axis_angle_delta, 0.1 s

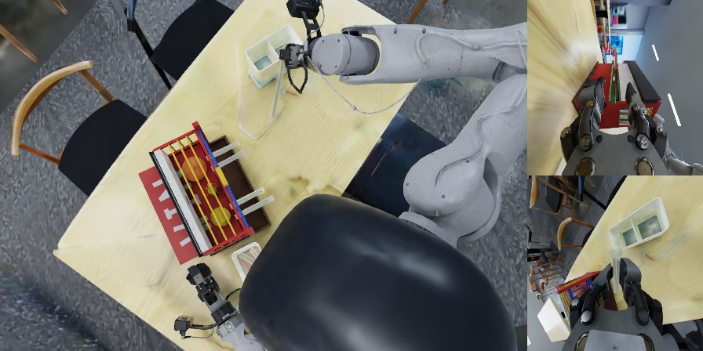R 429 -399 232, 62 -2 -78, -60 -66 -46, 10. L 299 155 98, 95 -30 -1, 1 0 100, 33. Camera 196 -3 1179, 10 -13 -99, -80 -60 0

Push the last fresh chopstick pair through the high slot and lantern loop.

right position: -2.3 1.6 -1.4; rotation: 0.53 0.43 -0.73 6.1; gripper: 0.5
left position: 0.0 0.0 0.0; rotation: -0.38 0.46 -0.81 0.1; gripper: 3.3
